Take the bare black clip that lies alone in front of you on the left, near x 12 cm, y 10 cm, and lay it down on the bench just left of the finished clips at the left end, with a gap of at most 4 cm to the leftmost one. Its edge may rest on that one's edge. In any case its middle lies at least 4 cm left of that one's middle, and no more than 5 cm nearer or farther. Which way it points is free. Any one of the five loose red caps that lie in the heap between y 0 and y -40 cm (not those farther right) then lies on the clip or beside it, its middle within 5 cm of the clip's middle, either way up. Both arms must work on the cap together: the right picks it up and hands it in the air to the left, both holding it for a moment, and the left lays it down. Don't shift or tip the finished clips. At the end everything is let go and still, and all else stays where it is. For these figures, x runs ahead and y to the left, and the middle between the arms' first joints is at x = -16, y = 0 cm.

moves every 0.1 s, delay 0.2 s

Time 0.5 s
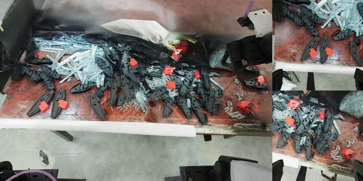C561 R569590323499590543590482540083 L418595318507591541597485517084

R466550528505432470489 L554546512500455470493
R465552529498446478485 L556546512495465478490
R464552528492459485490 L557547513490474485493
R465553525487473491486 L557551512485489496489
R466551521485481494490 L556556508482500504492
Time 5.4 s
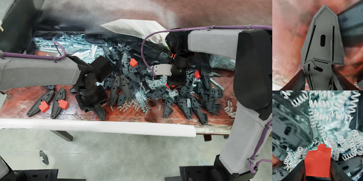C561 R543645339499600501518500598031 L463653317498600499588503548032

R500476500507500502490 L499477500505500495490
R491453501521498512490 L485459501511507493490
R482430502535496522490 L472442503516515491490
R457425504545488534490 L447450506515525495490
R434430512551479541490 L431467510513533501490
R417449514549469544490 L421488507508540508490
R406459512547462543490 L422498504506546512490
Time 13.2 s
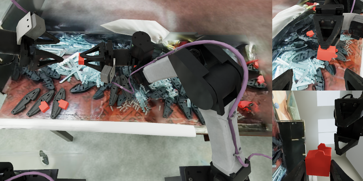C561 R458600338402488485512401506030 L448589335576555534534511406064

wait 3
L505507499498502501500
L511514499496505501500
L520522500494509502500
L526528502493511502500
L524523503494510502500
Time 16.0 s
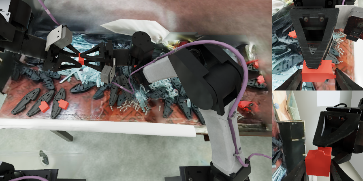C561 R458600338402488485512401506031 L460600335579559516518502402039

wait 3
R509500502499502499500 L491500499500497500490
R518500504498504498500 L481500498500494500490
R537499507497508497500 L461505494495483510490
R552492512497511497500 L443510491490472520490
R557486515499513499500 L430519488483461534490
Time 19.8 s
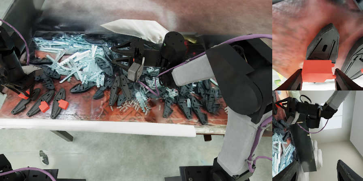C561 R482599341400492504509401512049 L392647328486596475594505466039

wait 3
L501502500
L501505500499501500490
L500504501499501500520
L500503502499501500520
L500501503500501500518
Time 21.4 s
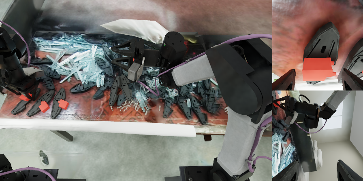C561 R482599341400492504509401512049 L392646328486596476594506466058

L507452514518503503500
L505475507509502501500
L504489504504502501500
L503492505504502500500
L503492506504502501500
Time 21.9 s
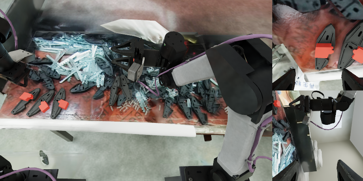C561 R482599341400492504509401512049 L393630332483598495593514466058

L503492506504502501500
L503492506504501501500
L502492506504501501500
L501492505504501501500
L499493505504500500500
L499495504503500500500
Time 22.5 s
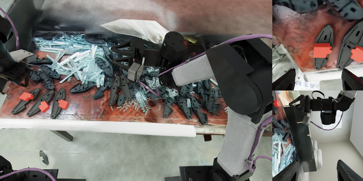C561 R482599341400492504509401512049 L394630333483598496593515465058

L499498504
L499500503
L500501502
hold
hold
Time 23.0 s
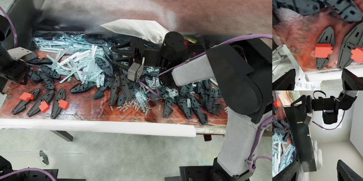C561 R482599341400492504509401512049 L394628334482598498593516466058

hold
hold
hold
hold
hold
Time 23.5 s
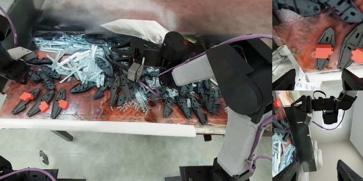C561 R482599341400492504509401512049 L394628334482598499593516466058

hold
hold
hold
hold
hold
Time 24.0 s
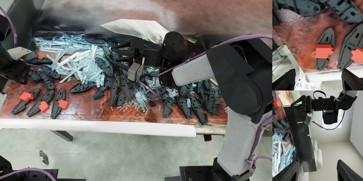C561 R482599341400492504509401512049 L394628334482598499593516466058

hold
hold
hold
hold
hold
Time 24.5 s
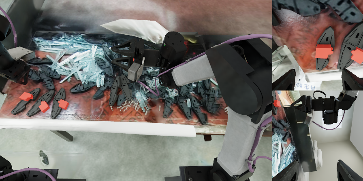C561 R482599341400492504509401512049 L394628334482598499593516466058

done
